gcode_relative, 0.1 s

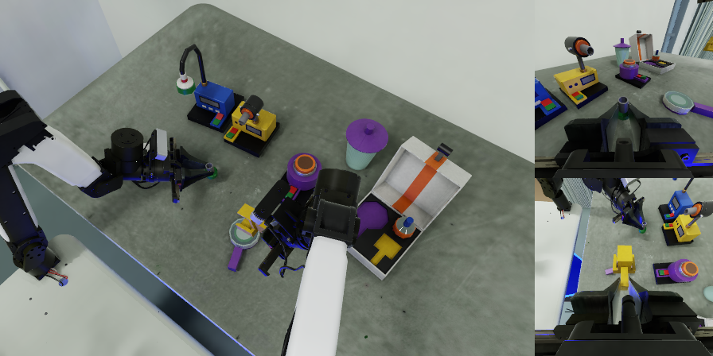R 297 -89 172, -1 59 -81, 100 0 -1, 12. L 371 140 61, 68 -67 -29, -70 -72 2, 16. Camera 80 -241 821, 40 29 -87, 59 -81 0

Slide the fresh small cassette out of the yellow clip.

T1 G91 G1 X0.0 Y0.0 Z0.0 A0.0 B0.0 C0.0 S0.0
T2 G91 G1 X2.9 Y5.2 Z-9.7 A0.6 B0.2 C1.8 S1.4
